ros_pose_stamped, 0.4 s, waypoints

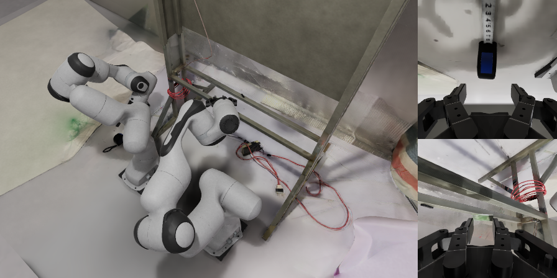R 308 38 413, 62 59 -52, -68 73 2, 28. L 49 492 93, -82 0 -57, 0 -100 1, 64. Camera -428 -495 1383, 45 36 -82, 63 -78 0
right_pose: {position: {x: 0.3080, y: 0.0376, z: 0.4127}, orientation: {x: -0.314, y: 0.814, z: 0.186, w: 0.452}}
right_gripper: {position: 0.0280}
left_pose: {position: {x: 0.0493, y: 0.4924, z: 0.0930}, orientation: {x: 0.887, y: -0.001, z: -0.462, w: 0.003}}
left_gripper: {position: 0.0638}

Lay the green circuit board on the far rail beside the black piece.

right_pose: {position: {x: 0.3969, y: -0.0459, z: 0.4098}, orientation: {x: -0.292, y: 0.848, z: 0.147, w: 0.416}}
right_gripper: {position: 0.0181}
left_pose: {position: {x: 0.0494, y: 0.4924, z: 0.0930}, orientation: {x: 0.887, y: 0.000, z: -0.462, w: 0.003}}
left_gripper: {position: 0.0641}
